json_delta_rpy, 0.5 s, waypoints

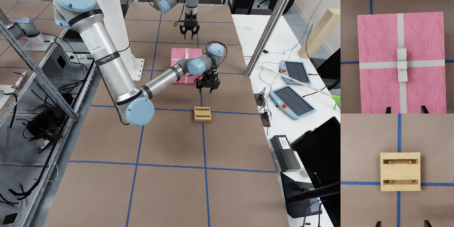R 593 -366 165, -1 0 -100, -100 -1 1, 65. L 482 49 274, 0 0 -100, -100 0 0, 47. Camera 401 -1120 1004, -2 56 -83, 100 4 0

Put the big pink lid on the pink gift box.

{"done": true}
